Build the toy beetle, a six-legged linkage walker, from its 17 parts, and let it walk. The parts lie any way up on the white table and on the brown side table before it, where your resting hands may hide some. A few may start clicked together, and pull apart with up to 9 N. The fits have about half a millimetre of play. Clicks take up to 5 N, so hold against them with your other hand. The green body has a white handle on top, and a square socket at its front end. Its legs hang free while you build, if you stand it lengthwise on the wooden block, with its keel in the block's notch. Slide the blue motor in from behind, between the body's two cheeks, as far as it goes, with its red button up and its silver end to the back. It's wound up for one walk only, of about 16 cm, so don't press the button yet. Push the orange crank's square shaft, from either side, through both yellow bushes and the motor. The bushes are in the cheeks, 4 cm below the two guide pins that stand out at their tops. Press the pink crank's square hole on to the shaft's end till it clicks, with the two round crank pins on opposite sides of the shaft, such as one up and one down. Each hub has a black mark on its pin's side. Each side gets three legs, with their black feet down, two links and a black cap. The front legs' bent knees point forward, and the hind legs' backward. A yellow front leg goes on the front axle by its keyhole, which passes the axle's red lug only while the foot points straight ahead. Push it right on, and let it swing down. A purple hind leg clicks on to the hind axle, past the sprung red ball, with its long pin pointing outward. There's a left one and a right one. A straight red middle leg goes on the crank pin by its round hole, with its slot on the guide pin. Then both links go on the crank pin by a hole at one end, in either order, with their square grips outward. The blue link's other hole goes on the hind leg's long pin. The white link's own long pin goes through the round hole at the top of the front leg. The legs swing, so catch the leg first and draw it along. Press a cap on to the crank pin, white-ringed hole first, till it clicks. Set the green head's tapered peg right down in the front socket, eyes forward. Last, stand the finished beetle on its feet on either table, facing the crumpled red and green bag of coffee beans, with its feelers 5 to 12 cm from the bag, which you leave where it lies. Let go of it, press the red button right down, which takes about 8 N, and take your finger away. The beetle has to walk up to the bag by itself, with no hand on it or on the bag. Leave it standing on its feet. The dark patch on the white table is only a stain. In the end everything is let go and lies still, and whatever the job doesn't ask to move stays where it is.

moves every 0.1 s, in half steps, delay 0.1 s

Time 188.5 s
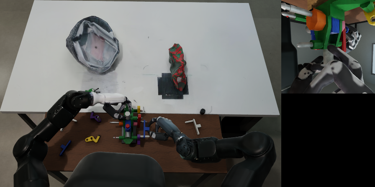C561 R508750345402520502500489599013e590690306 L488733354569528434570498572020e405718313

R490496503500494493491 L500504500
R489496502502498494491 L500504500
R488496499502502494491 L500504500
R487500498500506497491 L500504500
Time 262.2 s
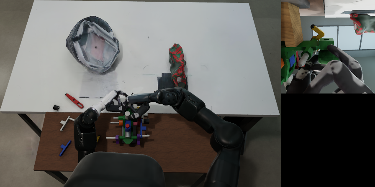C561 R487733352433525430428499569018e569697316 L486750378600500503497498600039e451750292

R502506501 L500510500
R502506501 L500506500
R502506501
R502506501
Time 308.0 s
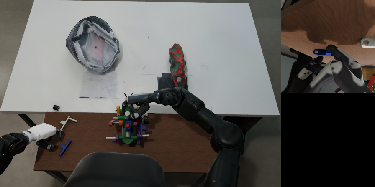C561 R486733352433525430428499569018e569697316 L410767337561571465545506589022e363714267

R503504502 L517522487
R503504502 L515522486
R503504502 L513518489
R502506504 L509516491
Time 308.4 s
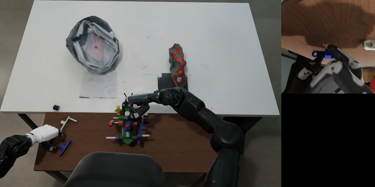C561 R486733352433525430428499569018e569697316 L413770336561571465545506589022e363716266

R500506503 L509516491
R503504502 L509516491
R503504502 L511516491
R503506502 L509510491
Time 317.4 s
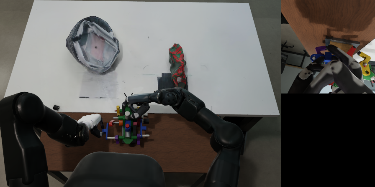C561 R486733352433525430428499569018e569697316 L461751345571570490496518598013e421653321

R503504502 L499498509
R502504504 L498500506
R500506503
R503504502
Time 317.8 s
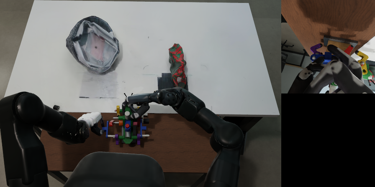C561 R486733352433525430428499569018e569697316 L461751347571569490496518598013e421653320

R503504502 L498502496
R503506502 L498502496
R500504503
R502506501
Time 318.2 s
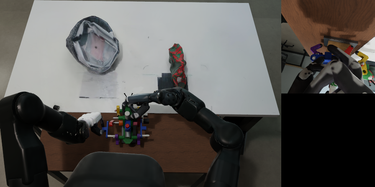C561 R486733352433525430428499569018e569697316 L461751346571570490496519598013e421653320

R503504502
R502504504
R500506503 L504498498498500499490
R503504502 L507496497498502499490
R503504502 L510496500
R502504504 L512498501
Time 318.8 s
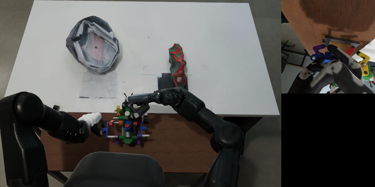C561 R486733352433525430428499569018e569697316 L461751346571570488497520598013e421653320

R502506501 L512500501
R502504501 L514502500
R502504504 L509502501
R502504504 L506500502
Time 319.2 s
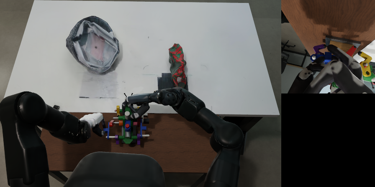C561 R486733352433525430428499569018e569697316 L462751345570570488497520598013e423653321

R502504504 L507498505
R503504502 L507498505
R503504502 L507498505
R502504504 L508498503
R502504504 L505498503
R502504504 L505498503
R502504504 L505498503
R503504502 L508498503501502498490
R502504504 L512498504500506497490
R502504504 L515498503499504494490
R502504504 L516496502500498493490
R503504502 L520496500499496494490
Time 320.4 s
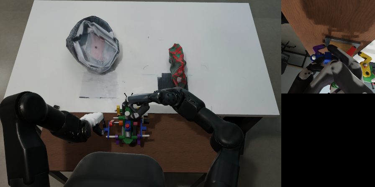C561 R486733352433525430428499569018e569697316 L463751346570570487497521598013e423653321

R503504502 L523494499500494497490
R502504504 L526494499500498500490
R500504503 L527492497500504503490
R502504501 L530492499500510500490e534486500
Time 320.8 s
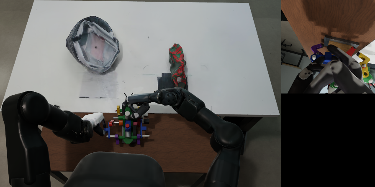C561 R486733352433525430428499569018e569697316 L463751346569571490492522597013e425652321

R503504502 L533492499500512497490e528488498
R502504504 L536494498500512493490
R502504501 L537494497499510487490
R502504501 L533494494499506487490
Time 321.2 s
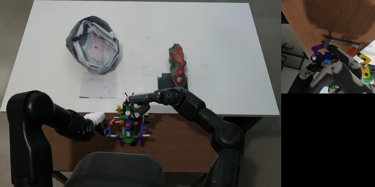C561 R487733353432525431428499570018e570696316 L464751346567573487495522598013e428651321

R500504500 L529492494500500490490
R500504500 L528492495499500492490
R500504500 L528492495500504493490
R500504500 L526494494500506493490
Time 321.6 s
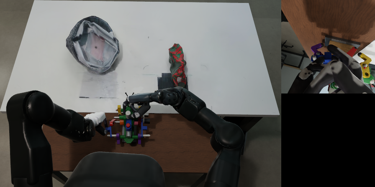C561 R487733353432525431428499570018e570696316 L465751346569572488494522597013e428651321

R500504500 L526494494500506493490
R500504500 L526494494500504493490
R499504502 L526494494500504493490
R500504500 L527494497500506493490
R500504500 L525494496500506493490
R499504502 L525492496499512492490
R500504500 L527492497499516492490
R500504500 L525494496499508484490
R500504500 L526494494500500480490
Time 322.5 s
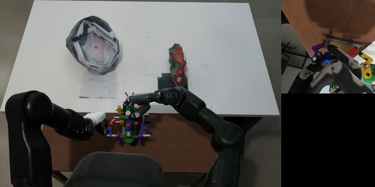C561 R487733353432525431428499570018e570696316 L465751346569571485498522597013e427651321

R499504502 L526492491498494486490
R498504499 L525490493499490494490
R498504499 L523490495500498503490
R497504500 L523488495500506507490
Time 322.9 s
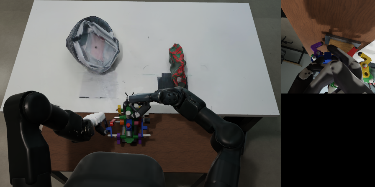C561 R487733353432525431428499570018e570696316 L465751346572569489492523597013e426652321

R497504500 L522488496499514504490
R498504499 L521490498498520499490
R498504499 L522492496500512490490
R497504500 L523492495500500483490
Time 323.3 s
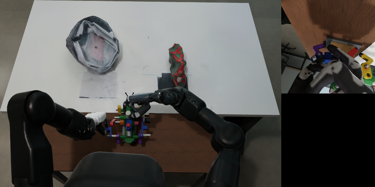C561 R487733353432525431428499570018e570696316 L465751346567573485497524597013e429651321

R497504500 L525492496499500484490
R498504499 L524492497501502488490
R498504499 L524490497501504491490
R499504502 L524492497500504493490
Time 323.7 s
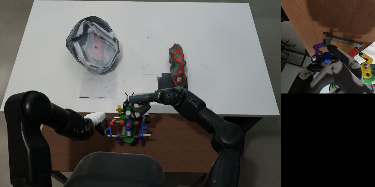C561 R487733353432525431428499570018e570696316 L465751346570570486496524597013e427651321

R497504500 L524490497500504493490
R498504499 L523490495500504493490
R497504500 L523492495500504493490
R497504500 L524490497500504493490
R498504499 L524490497501510491490
R498504499 L526492499501518491490
R498504499 L525492496500508486490
R497504500 L526494494499496477490
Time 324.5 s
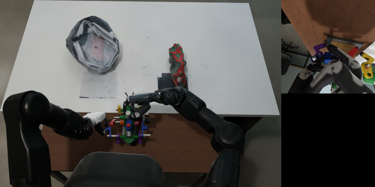C561 R487733353432525431428499570018e570696316 L464751346569570483500523597013e426652321

R498504499 L527492493500488486490
R498504499 L527490493501486496490
R497504500 L526488494501496506490
R497504500 L528488495500506510490
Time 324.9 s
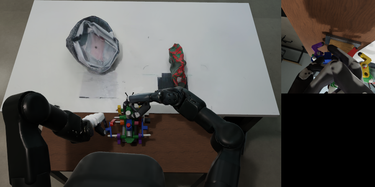C561 R487733353432525431428499570018e570696316 L465751346572568490491524597013e425652321

R498504499 L526488499501514506490
R498504499 L523490499500522500490
R497504500 L524492500501518488490
R497504500 L526492499501512478490
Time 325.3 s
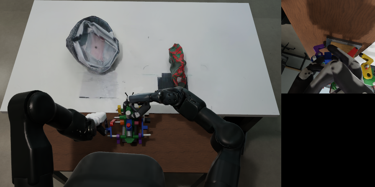C561 R487733353432525431428499570018e570696316 L465751346566573485497523597013e429651321

R498504499 L528494495501502474490
R498504499 L527494493500492476490
R498504499 L528490495500494490490
R498504499 L525488496500500503490
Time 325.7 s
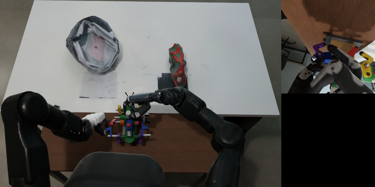C561 R487733353432525431428499570018e570696316 L465752346573567487496523597013e424653321

R498504499 L525488496500506503490
R498504499 L525490496501506498490
R498504499 L525490496499506494490
R498504499 L525490496500506493490
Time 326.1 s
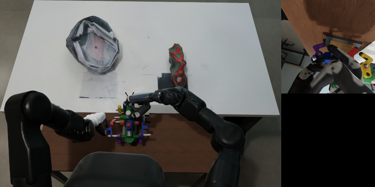C561 R487733353432525431428499570018e570696316 L465751346570570488494523597013e427652321

R498504499 L525490496500506493490
R498504499 L525490496500504493490
R498504499 L525490496500504493490
R498504499 L525490496500504493490
R498504499 L524490497500512493490
R498504499 L526492499501520491490
R498504499 L527492497502510484490
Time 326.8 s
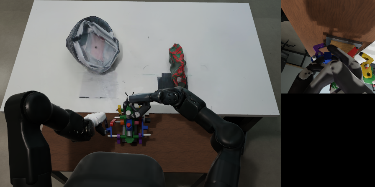C561 R487733353432525431428499570018e570696316 L465751346570570485498523597013e426652321

R498504499 L528492495500496476490
R498504499 L529492494499488484490
R498504499 L527490493499482494490
R497504498 L526488494500494507490
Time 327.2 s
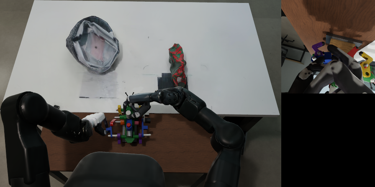C561 R488733353432525431428499570018e570696316 L465752346574566490492524597013e424653321

R497504498 L528486495500506514490
R498504499 L526486499501518508490
R498504499 L522488501502526501490
R496504499 L523492499500520486490e487498498
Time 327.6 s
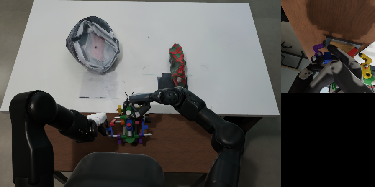C561 R488733353432525431428499570018e570696316 L465751346567573487493523597013e429651321

R497504498 L526492499500514476490e466510500
R497506498 L527494497500502473490
R498504499 L529494494500490473490
R497504498 L529490494499484487490
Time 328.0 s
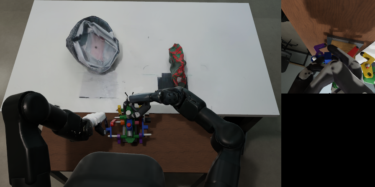C561 R488733353432525431429499570018e570696316 L465752346572567485498523597013e425652321

R497504498 L527488493498484499490
R498504499 L528486495500500510490
R497504498 L528486498502512514490
R497504498 L523488499502512501490
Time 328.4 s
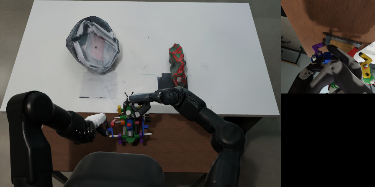C561 R488733353432525431429499570018e570696316 L466751345570571491489523597013e427652321

R497506498 L522490501502514484490
R497504498 L523490502500510483490
R497504498 L524490500501504488490
R497504498 L526490499501504491490
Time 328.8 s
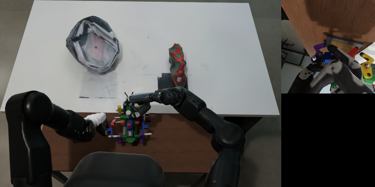C561 R488733353432525431429499570018e570696316 L466752345570570487494523597013e427652321

R497504498 L526490499501504491490
R497504498 L526490499501504491490
R497506498 L526490499501504491490
R497506498 L526490499501504491490
R497504498 L526490499501504491490
R497504498 L526490501501512491490
R497504498 L526490501501522491490
R497506498 L527490500501508481490
R497504498 L528492498503492472490
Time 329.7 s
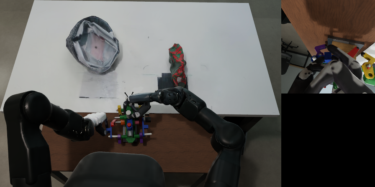C561 R488733353432525431429499570018e570696316 L465752346570569483500523597013e426652321

R497504498 L529490494501484481490
R497504498 L527488493499480494490
R497504498 L525486496500492510490
R497504498 L527484500502504518490
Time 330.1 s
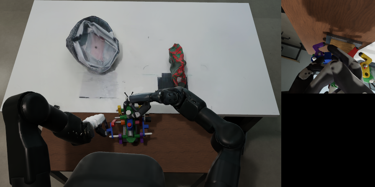C561 R488733353432525431429499570018e570696316 L466752345574566493488524596013e425654321

R497504498 L525486503502518511490
R497504498 L521486505503528502490
R497504498 L523490506503522485490
R497504498 L526492504503514472490e457514501
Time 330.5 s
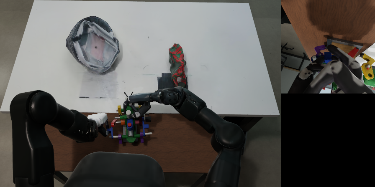C561 R488733353432525431429499570018e570696316 L466751345566573486496523597013e430651321

R497504498 L526492501502498467490
R495504497 L527492497502486470490
R495504497 L528490495502480487490
R495506497 L525488496499480502490
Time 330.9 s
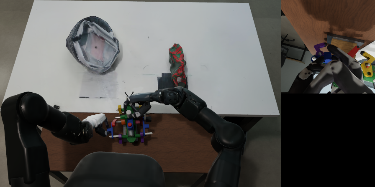C561 R488733353432525431429499570018e570696316 L466752345576564491493523597013e424654322

R493504495 L524484497501498513490
R495504497 L523482502502512518490
R495506497 L519486504502514501490
R493504495 L519490504504514483490
